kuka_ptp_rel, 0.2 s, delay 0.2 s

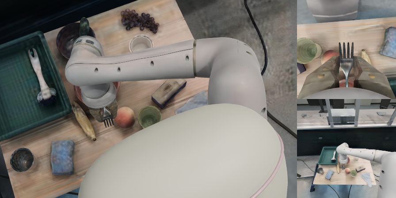R joints -12 47 72 84 -28 87 -112, 436 35 164, -31 4 -95, 11 99 1, 26. Camera 122 33 1277, 27 -12 -96, -41 -91 0

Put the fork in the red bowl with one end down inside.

PTP_REL {A1 0.97, A2 0.88, A3 -1.12, A4 -2.35, A5 0.57, A6 1.60, A7 -1.03}
GRIP(0.0)
